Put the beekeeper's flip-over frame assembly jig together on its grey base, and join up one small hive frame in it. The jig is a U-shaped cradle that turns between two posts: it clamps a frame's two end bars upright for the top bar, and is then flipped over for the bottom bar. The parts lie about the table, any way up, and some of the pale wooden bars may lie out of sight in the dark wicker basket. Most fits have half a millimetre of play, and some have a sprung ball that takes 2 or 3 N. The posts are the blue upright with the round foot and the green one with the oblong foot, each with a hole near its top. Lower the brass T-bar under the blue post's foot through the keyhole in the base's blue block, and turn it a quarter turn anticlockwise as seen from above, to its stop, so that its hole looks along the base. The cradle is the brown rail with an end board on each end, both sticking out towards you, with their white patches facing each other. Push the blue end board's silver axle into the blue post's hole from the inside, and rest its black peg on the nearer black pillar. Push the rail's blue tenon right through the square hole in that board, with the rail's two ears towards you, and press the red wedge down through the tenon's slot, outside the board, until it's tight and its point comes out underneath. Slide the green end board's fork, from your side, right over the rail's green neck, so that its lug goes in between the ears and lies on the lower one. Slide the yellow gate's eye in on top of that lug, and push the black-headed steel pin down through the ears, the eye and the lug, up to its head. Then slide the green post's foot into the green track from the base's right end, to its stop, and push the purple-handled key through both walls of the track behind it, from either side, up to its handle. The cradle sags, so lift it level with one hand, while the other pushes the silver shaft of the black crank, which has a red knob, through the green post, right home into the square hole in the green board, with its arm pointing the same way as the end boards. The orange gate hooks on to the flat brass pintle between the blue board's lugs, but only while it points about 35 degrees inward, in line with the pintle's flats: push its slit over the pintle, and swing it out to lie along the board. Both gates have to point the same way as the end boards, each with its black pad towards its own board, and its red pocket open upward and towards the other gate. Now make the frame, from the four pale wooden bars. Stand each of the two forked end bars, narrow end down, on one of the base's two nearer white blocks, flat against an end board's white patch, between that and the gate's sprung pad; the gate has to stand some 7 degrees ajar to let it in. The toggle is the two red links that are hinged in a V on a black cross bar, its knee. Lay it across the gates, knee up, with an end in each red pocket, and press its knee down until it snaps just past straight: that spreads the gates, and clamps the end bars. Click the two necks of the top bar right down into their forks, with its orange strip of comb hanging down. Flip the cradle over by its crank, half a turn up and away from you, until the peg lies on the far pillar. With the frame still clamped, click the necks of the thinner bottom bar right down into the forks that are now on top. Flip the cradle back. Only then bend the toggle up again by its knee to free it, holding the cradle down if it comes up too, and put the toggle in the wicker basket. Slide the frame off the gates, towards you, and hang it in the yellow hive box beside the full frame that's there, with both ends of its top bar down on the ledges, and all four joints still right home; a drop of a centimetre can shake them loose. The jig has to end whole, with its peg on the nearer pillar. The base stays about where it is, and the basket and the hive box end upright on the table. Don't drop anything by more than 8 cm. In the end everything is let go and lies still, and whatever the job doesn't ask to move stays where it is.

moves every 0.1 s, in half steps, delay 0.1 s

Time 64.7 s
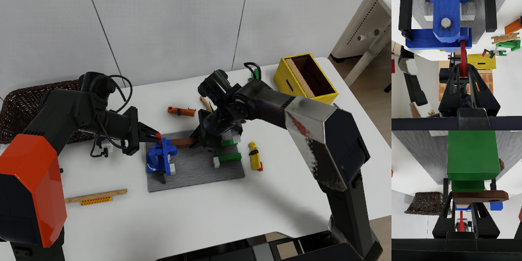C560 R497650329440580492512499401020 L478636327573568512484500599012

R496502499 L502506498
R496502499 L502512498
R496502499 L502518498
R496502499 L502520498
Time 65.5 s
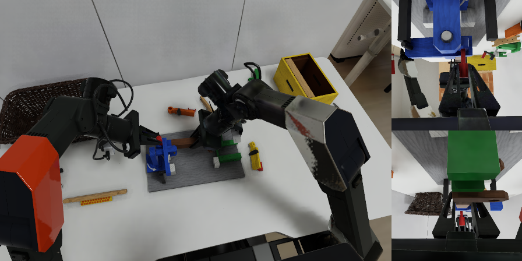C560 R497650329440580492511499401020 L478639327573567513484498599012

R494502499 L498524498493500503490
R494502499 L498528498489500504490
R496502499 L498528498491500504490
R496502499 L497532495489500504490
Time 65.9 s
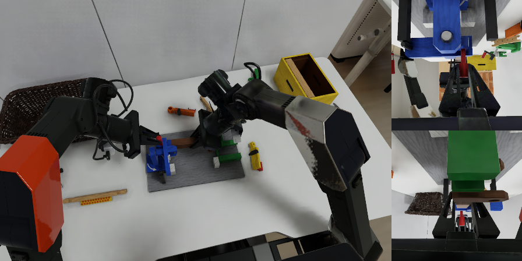C560 R497650329440580492512499401020 L478639327573567513484498599012

R495502497 L497538495489500506490
R494502499 L497538495489500506490
R494500499 L495542495487498505490
R494500499 L493548492484498507490
R494502499 L493548492486500507490
R494500499 L493546494486500507490
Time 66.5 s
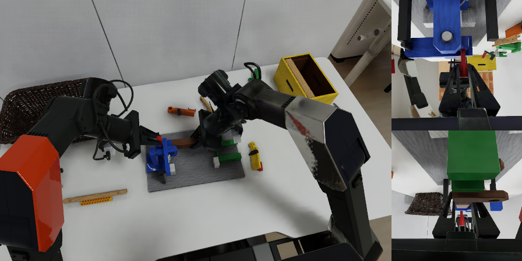C560 R497650329441580492511499401020 L478639327573567513484499599012

R494500499 L493548494486498507490
R494500499 L493546494486498507490
R494500499 L493546494486500507490
R494500499 L493548494486500509490
R494500499 L493546494486498509490
R494500499 L493546494486498507490
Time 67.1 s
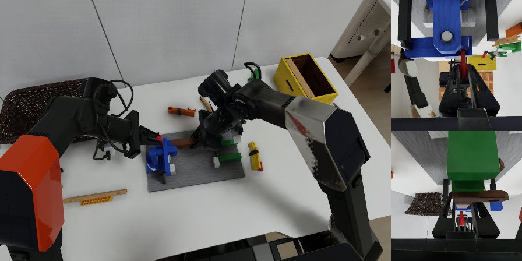C560 R497650329441580492511499401020 L478639327574567513484499599012

R494500499 L493546494486500507490
R494500499 L495538495488500508490
R494500499 L497532495490500506490
R494500499 L498524498493500505490
R494500499 L500516498495502503490
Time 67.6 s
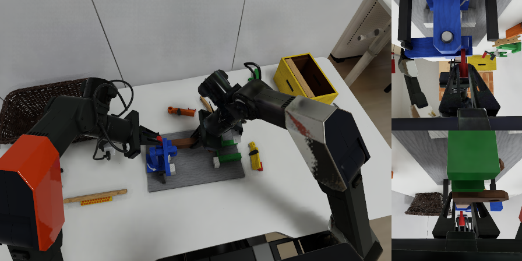C560 R497650329441580492511499401020 L478639327574567513484499599012

R494500499 L500514498495502503490
R494500499 L500518500495500503490
R494500499 L500520498495500503490
R494500499 L498526498493500505490
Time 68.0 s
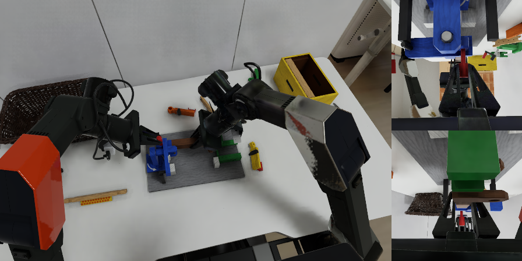C560 R497650329441580492511499401020 L478639327573567512484499599012

R494500499 L497530495490500506490
R494500499 L497536495489500506490
R494500499 L495542495488500508490
R494500499 L493546494486500509490
R494500499 L493552492484500509490
R494500499 L493550492484498509490
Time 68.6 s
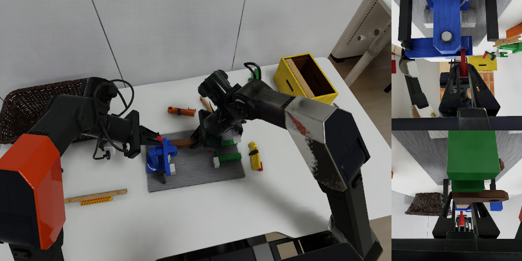C560 R497650329441580492511499401020 L478640327573567512485499599012

R494500499 L493544492486498507490
R494500501 L491536494489500506490
R494500501 L493536494488500508490
R494500501 L493536494488498508490
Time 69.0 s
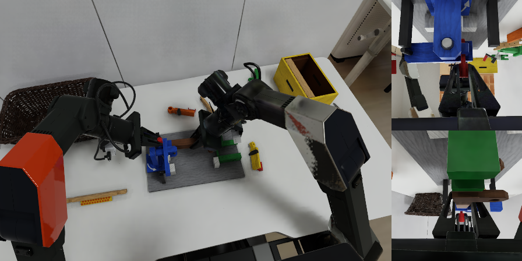C560 R497650329441580492511498401020 L478641327573568511485501599012

R494500501 L491536494489498506490
R494500501 L491536494490498506490
R494500501 L493536494489498506490
R494500501 L493536494488498508490
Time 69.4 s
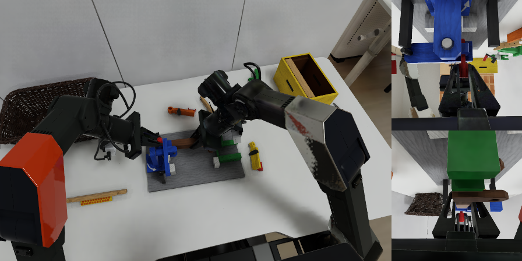C560 R497650329441580492511498401020 L478641327573568511485500599012

R494500501 L493536494488500508490
R494500501 L493528494490500506514
R494500501503498503490 L495522495493498505512
R496502501 L497514497496500501508
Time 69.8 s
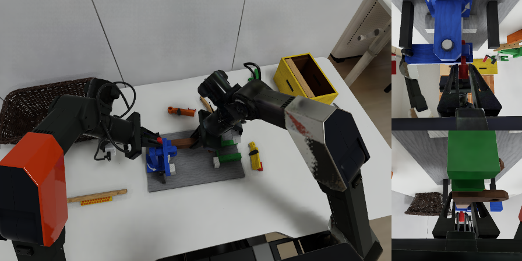C560 R497650329440580492512499401020 L478643327572569510485502599019

R495502503501496504490 L500496500
R495502503501496504490 L500490502502500498500
R495502503 L500490502
R495502503501496504490 L500492502
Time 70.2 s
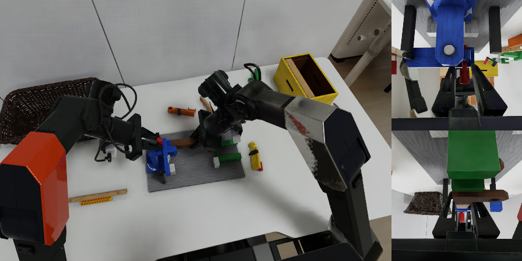C560 R497650329440579492513499401020 L478643327572569509485503599023

R495502503501496504490 L500494502
R495502503 L498496502
R496502501 L496496501
R498502502 L496496501
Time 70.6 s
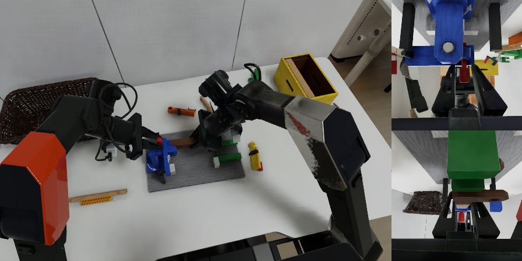C560 R497650330439579491514500401020 L478643327572569509485502599023

R496502501 L496496501
R496500501 L496498501
R495500503
R496502501
R496502501
R498502500500500500514 L488488499502498498528
R500502498500500500511 L478476499502500498528
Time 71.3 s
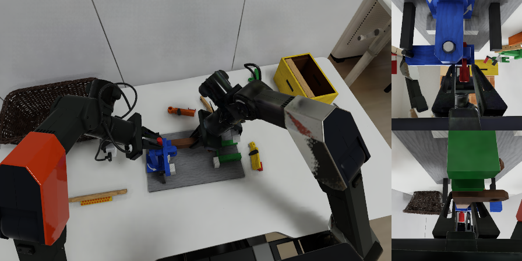C560 R496650330439579491514500401021 L478643327572569509485502599029

R515486499500500500507 L463460500510502500515
R530468505 L458452505518504500500
R544452516506498499500 L462454506537510500500
R550440532514496501500 L470456508553516499500
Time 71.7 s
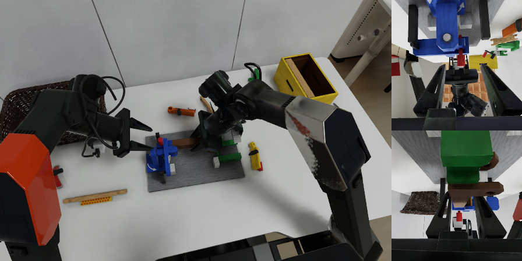C560 R498649329440579490516500401030 L472636327573567514489492599050

R550458554531490497500 L473460502561518503500
R546480570544484493500 L472462498562518507500
R549490576550478488500 L472464490561518509500
R554492581554476485500 L472464488561516511500
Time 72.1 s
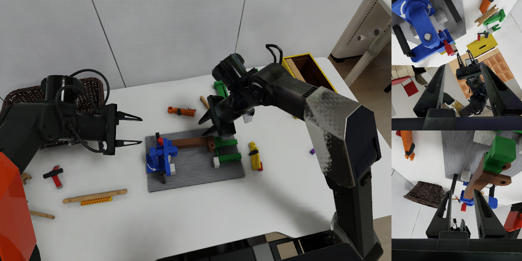C560 R505642338442582503529524407030 L466628328574560531504450587050

R559492585553476481500 L473468482561516513500
R564494582552476479500 L474468478562516516500
R569494579551476474500 L473470472562514518500
R573496576550476470500 L474470468561512520500
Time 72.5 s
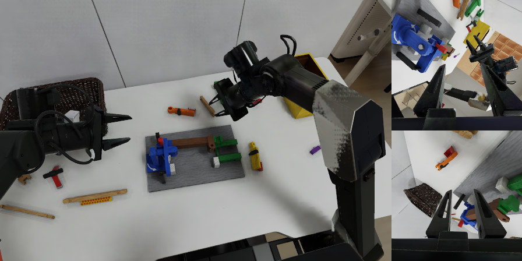C560 R515641354451583525553552433030 L461621325573550547521419555050

R577502570545478465500 L478474462559512521500
R580506567543478462500 L480476461558510523500
R585512560542478460500 L481480457560508526500
R591516551538480457500 L482480453559508527500
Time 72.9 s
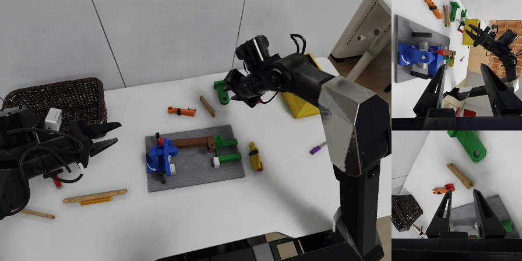C560 R527642369465582546577553465030 L457615319570538560539409513050

R595520542535480452500 L485484449558508527500
R597522534534482450500 L487488448555506529500
R599522524528484449500 L490494451547502527500
R601522516524486446500 L492494453542502524500
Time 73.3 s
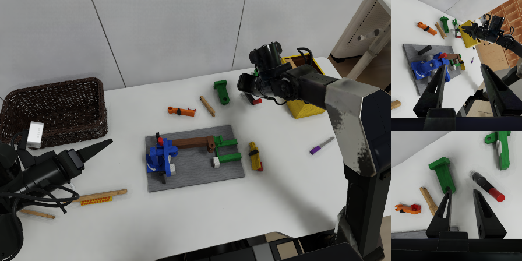C560 R543646378483576563596528493030 L454612310568526569556422474050

R582532526515490458500 L494496462535502520500
R562548534508496473500 L495500468527500516500
R539546535503500486500 L498502481515500507500
R523550526495502495500 L500502492
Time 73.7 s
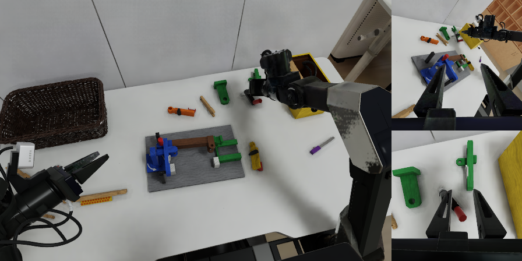C560 R555651384495569572600504503030 L453610304566518573565438457050

R513530515
R513512507
R512502503
R512498501
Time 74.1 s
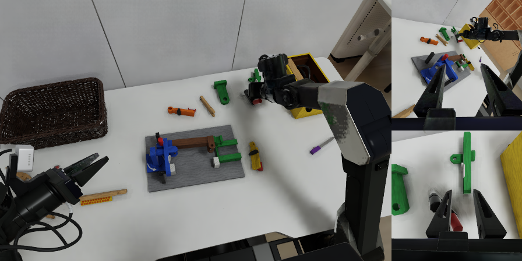C560 R556657387497571570600502503030 L453610303566518573565438456050

R512498501
R513500499
R510500500
R504500499
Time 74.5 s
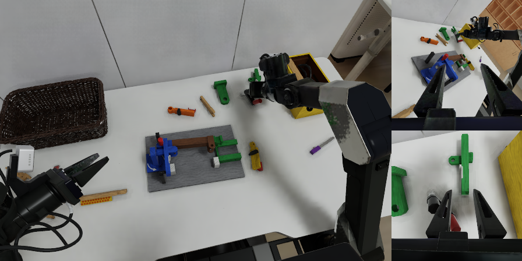C560 R557657387497571571600502502030 L453611303566518573565438456050

hold
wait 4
R504510509
R506520518498500502500
R505526526
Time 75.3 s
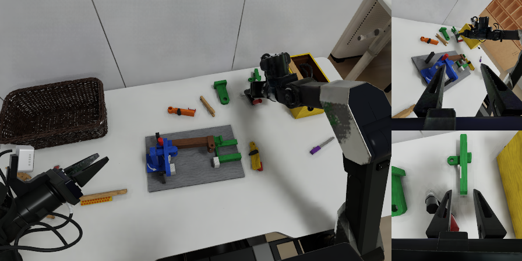C560 R557657388497571571600502502030 L453611303566518573565438456050

R502532527
R500530520
R500526516
R500514510500500500470
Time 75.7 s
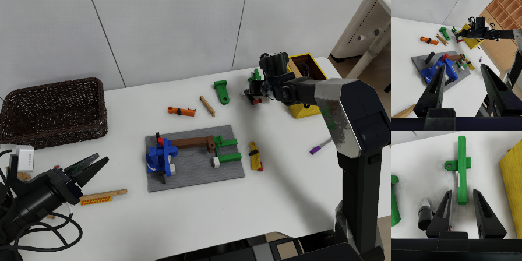C560 R558661392497572570600502502030 L453611303566518573565438456050

R501506506500500500470
R500504502500500500484
R500502502500500500489
R500502502500500500489
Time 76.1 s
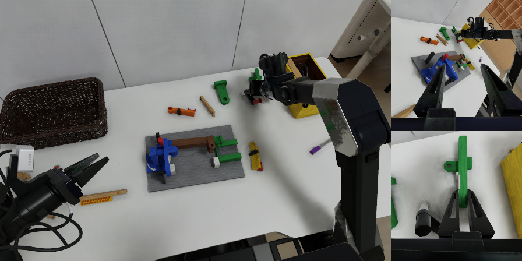C560 R558662392497572570600502502012 L453611303566518573565438456050

R500502502500500500489
R500488500
R500474500
R500464500
R500460502
R500468502
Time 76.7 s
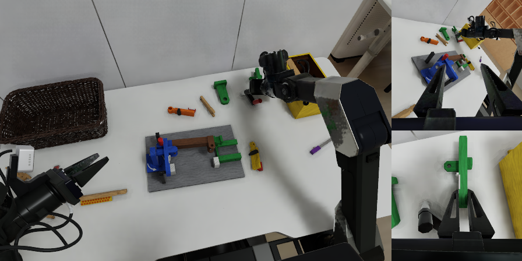C560 R558659392497573568600502502012 L453611303566518573565438456050

R500482502
R500492500
R500494500
R500494500
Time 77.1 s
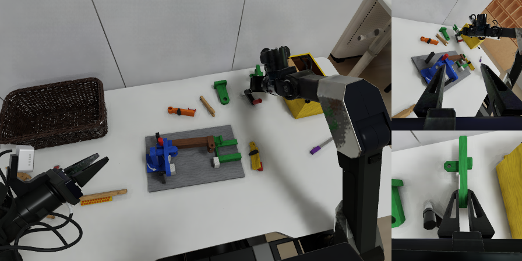C560 R558657392497572569600502502012 L453611303566518573565438456050

R500494502
R500496502
hold
hold
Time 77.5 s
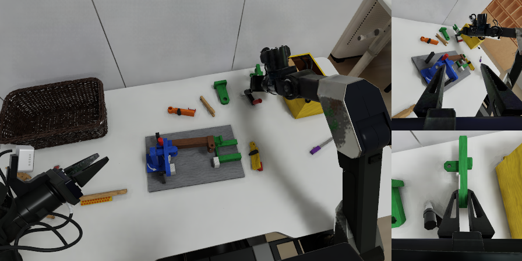C560 R558656392497572569600502502012 L453611303566518573565438456050

hold
R504472480
R508444463
R497418438
R483410420502500502490
R452432403499498504490
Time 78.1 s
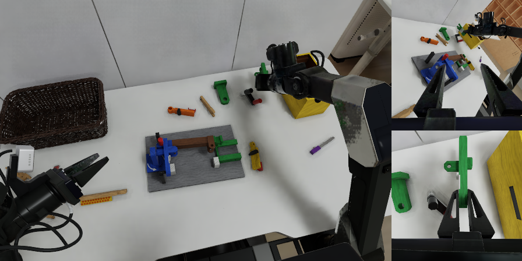C560 R559647385498573568600502501012 L453611303566518573565438456050

R425452395499496504490
R414480389496492501490
R412492388496492501490
R419498384496492501490
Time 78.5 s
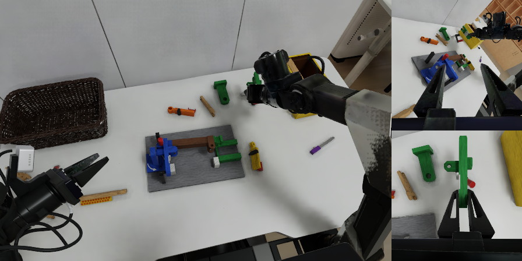C560 R547640365496574567600505501012 L453611303566518573565438456050

R424500379496492501490
R435500375498492500490
R442500373500490500490
R454500367502490500490
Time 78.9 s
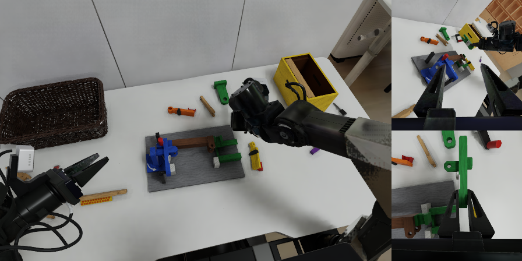C560 R535640343494576565600506502012 L453611303566518573565438456050

R464500365502490500490
R477498364504488501490
R487498366506486501490
R494502380508486502490
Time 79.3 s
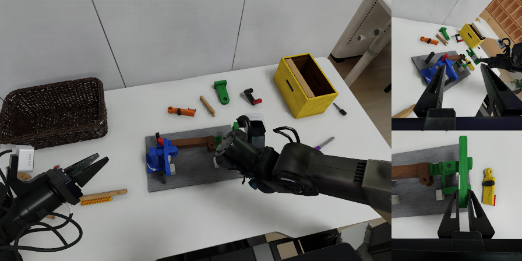C560 R530641319491575566600507505012 L453611303566518573565438456050

R495506392509486504490
R477522436506488501490
R459536473504490499490
R452544512
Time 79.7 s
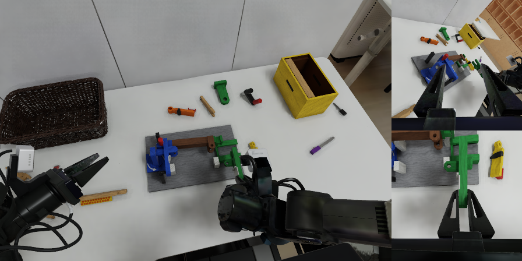C560 R527642302484571569599510513012 L453611303566518573565438456050

R456548531
R474534535
R491520533
R498510518
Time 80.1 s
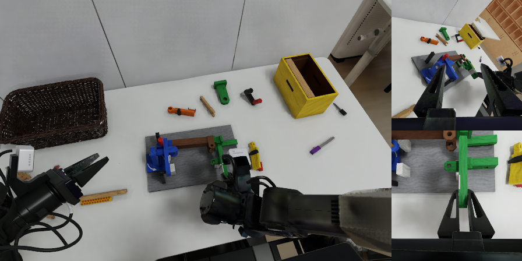C560 R520648307484570569599508514012 L453611303566518573565438456050

R500504508
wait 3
R500502502
R503502505502498502490
R500502508
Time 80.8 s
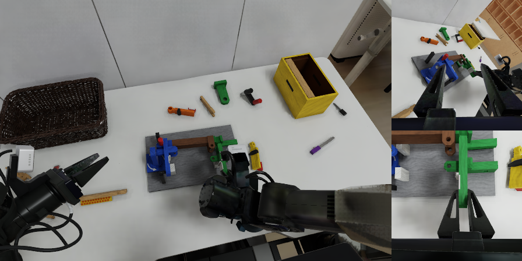C560 R519649309484570570599509514012 L453611303566518573565438456050

R502504511
R500500510
R500500508
R500500508
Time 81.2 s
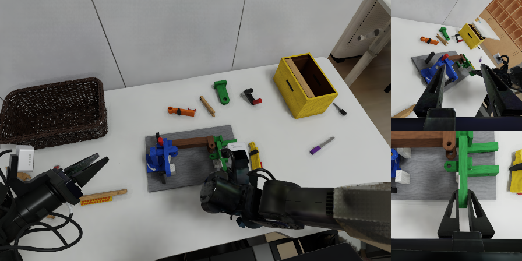C560 R519649311483570570598509515012 L453611303566518573565438456050

R500500508
R497500512
R497500514
R497500514
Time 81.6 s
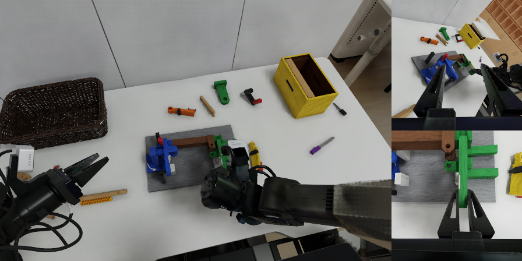C560 R519649312483570570598509515012 L453611303566518573565438456050

R499500514500498500490
R501500515500494500490
R501500515500492500490
R499500512500492502490
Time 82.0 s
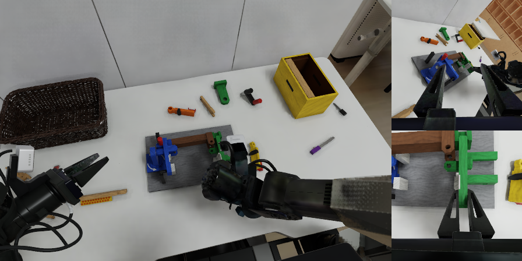C560 R519649315482570569598508517012 L453611303566518573565438456050

R499500512500494502490
R499500514500494502490
R497502514
R494500517
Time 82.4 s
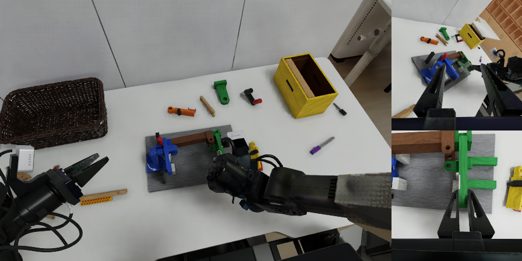C560 R520649317479570568597508522012 L453611303566518573565438456050

R492502519
R500500500500500500490
R500500500
hold
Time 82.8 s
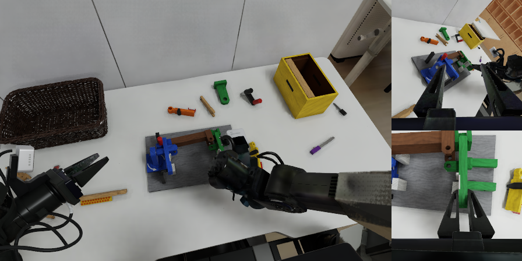C560 R520649318478570568597508523012 L453611303566518573565438456050

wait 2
R498500508498496500490
R497498512498494498490
R497498512
R495498515
R492500519
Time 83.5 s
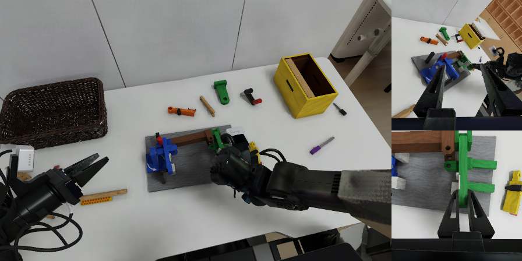C560 R520648319477572566596506526012 L453611303566518573565438456050

R491500521
R491500521
R492502519
R492502519
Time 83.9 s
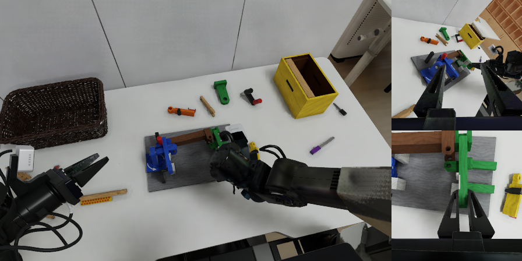C560 R520648320477572565596506527012 L453611303566518573565438456050

R491502521
R492502519
R493500515
R495500513
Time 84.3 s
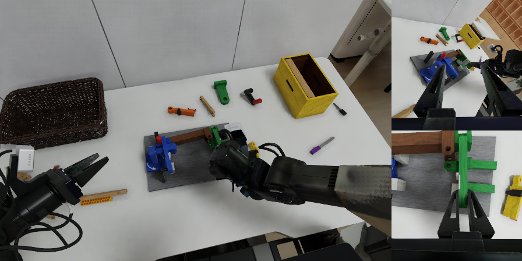C560 R519648321477572565596506527012 L453611303566518573565438456050

R495500513
R495500513
R495500513
R495502513
R495500513
R497500516500496502490
R498502520498490502490
R495502523500494502490
R493502523
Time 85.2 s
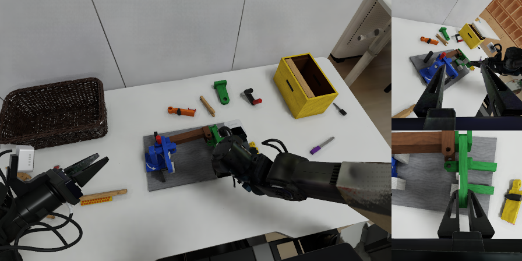C560 R519648323474573564595507531012 L453611303566518573565438456050

R492506517
R493504513
R495504513
R495504513
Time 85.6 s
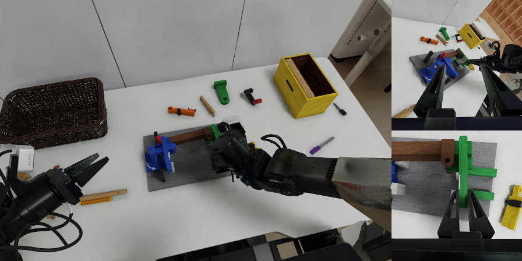C560 R518648325474573564595507531012 L453611303566518573565438456050

R495504513
R493504513
R493504513
R495504513
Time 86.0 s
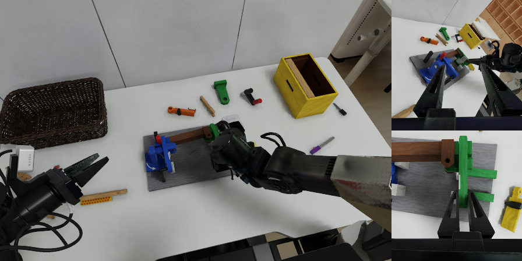C560 R518648326474573563595507531012 L453611303566518573565438456050

R495504511
R494504511
R494504511
R494504509
R494502509
R494502509
R494504509
R494502507500500500514
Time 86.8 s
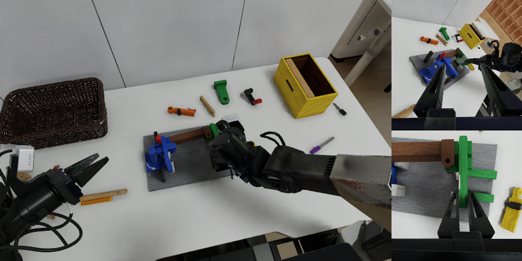C560 R518648326474573563595507531012 L453611303566518573565438456050

R495502503500500500511
R501490494500500500508
R509478479
R512468472
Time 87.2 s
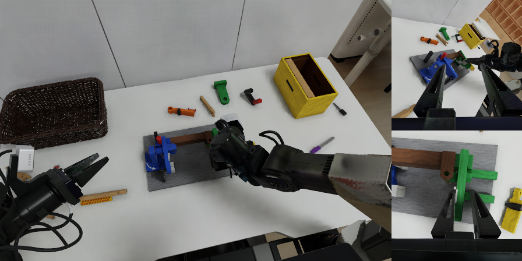C560 R518648326474574563595506531022 L453611303566518573565438456050

R513460468
R534476487491506512500
R554496506483512521500
R575512521475520529500
